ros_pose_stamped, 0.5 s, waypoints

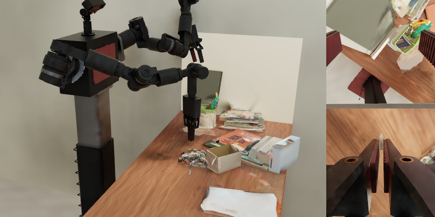R 456 57 49, 0 1 -100, 86 -51 0, 5. L 376 463 342, 29 2 -96, 63 -76 17, 86. Camera 938 -1676 860, -32 88 -34, 94 34 0
right_pose: {position: {x: 0.4562, y: 0.0566, z: 0.0493}, orientation: {x: -0.868, y: -0.497, z: -0.004, w: 0.002}}
right_gripper: {position: 0.0048}
left_pose: {position: {x: 0.3765, y: 0.4632, z: 0.3424}, orientation: {x: 0.926, y: 0.348, z: 0.140, w: 0.040}}
left_gripper: {position: 0.0856}

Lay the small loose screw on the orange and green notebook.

right_pose: {position: {x: 0.6177, y: 0.0704, z: 0.0540}, orientation: {x: -0.884, y: -0.417, z: -0.203, w: 0.053}}
right_gripper: {position: 0.0011}
